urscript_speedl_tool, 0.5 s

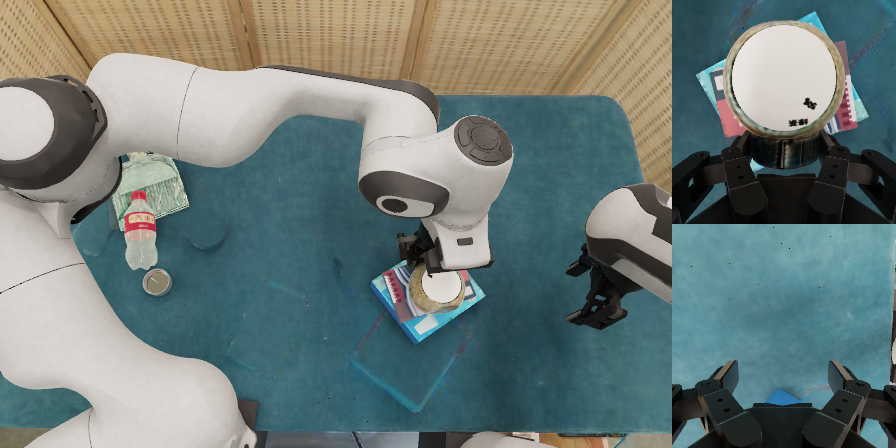R 400 748 166, -20 97 -15, -25 -20 -95, 80. L 171 767 236, 1 99 -12, -99 0 -11, 55. Camera 871, 1 93 36, 100 -1 0

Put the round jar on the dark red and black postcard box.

speedl(in_tool([0.000, 0.000, 0.000, 0.00, 0.00, 0.00]), a=5) # right
rq_move(14) # right
speedl(in_tool([-0.001, 0.000, 0.008, 0.00, 0.01, 0.00]), a=5) # left
rq_move(165) # left
